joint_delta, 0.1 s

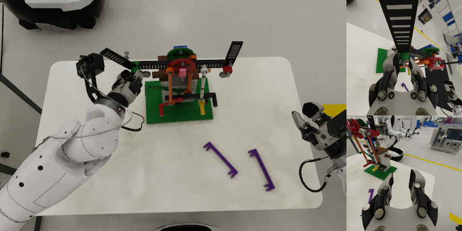R joints 100 -4 -137 -116 -15 1 -32, 452 -315 256, 87 49 -4, 49 -87 1, 39. L joints 40 -40 -37 -115 -23 50 -3, 558 131 309, 86 -34 -38, -3 -77 63, 23. Camera 186 53 897, 39 -2 -92, -6 -100 0

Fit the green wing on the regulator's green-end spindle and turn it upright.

R503490509468502514566501 L500500500500500500500517
